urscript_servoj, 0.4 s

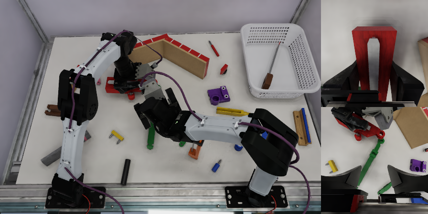R joints 60 98 59 -2 35 15, 291 22 94, 81 25 -53, 39 -90 17, 88. L joints -20 136 120 -72 8 73, 435 162 42, -1 -14 -99, 100 -5 0, 58. Camera -177 -14 929, 50 3 -87, 0 -100 -3
servoj([1.0436, 1.7131, 1.0358, -0.0388, 0.6078, 0.2635]) # right
rq_move(3) # right
servoj([-0.3435, 2.3653, 2.0862, -1.2625, 0.1380, 1.2804]) # left
rq_move(88) # left

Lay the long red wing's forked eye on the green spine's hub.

servoj([-0.3541, 2.3741, 2.0692, -1.2393, 0.1549, 1.2844]) # left
rq_move(205) # left
